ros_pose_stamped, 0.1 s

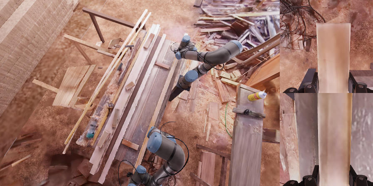R 186 -647 47, -1 0 -100, 100 -1 -1, 48. L 180 746 48, 0 0 -100, 100 2 0, 47. Camera 295 334 1412, 10 -25 -96, -93 -38 0
right_pose: {position: {x: 0.1859, y: -0.6471, z: 0.0469}, orientation: {x: -0.710, y: -0.705, z: 0.001, w: 0.004}}
right_gripper: {position: 0.0476}
left_pose: {position: {x: 0.1802, y: 0.7461, z: 0.0480}, orientation: {x: -0.701, y: -0.713, z: 0.001, w: 0.002}}
left_gripper: {position: 0.0474}

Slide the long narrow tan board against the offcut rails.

right_pose: {position: {x: 0.1917, y: -0.6083, z: 0.0477}, orientation: {x: -0.709, y: -0.705, z: 0.000, w: 0.002}}
right_gripper: {position: 0.0075}
left_pose: {position: {x: 0.1876, y: 0.7845, z: 0.0481}, orientation: {x: -0.701, y: -0.714, z: 0.000, w: 0.001}}
left_gripper: {position: 0.0067}
